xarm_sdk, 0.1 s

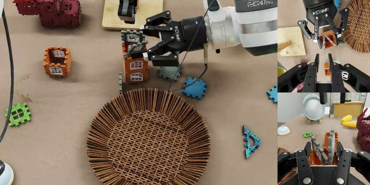R 555 35 119, -13 98 -18, 99 13 0, 54. L 568 42 209, 6 1 -100, -99 11 -6, 23. Camera -7 2 867, 50 2 -86, 4 -100 0
right.set_servo_cartesian([555.1, 35.1, 119.0, -179.0, -79.9, 96.4])
right.set_gripper_position(521)
left.set_servo_cartesian([567.5, 42.0, 208.8, -176.8, 1.1, -96.1])
left.set_gripper_position(228)

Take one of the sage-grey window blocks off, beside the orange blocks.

right.set_servo_cartesian([555.0, 35.2, 119.1, -178.9, -79.9, 96.4])
right.set_gripper_position(526)
left.set_servo_cartesian([566.6, 41.5, 194.1, -175.0, 0.8, -96.2])
left.set_gripper_position(234)
